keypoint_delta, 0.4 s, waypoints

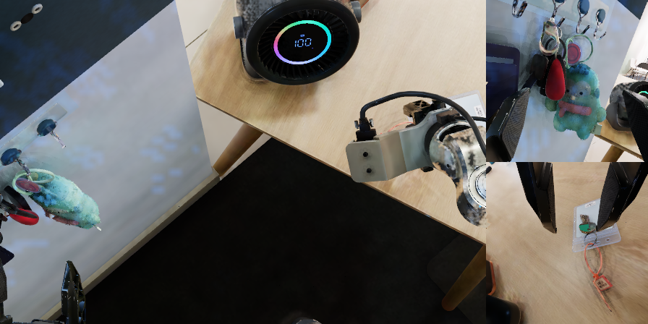R 219 884 204, -12 91 40, 25 42 -87, 35. L -222 756 17, 2 -29 96, 97 -24 -9, 80. Camera 974, 0 99 17, 100 0 0

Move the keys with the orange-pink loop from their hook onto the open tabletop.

done
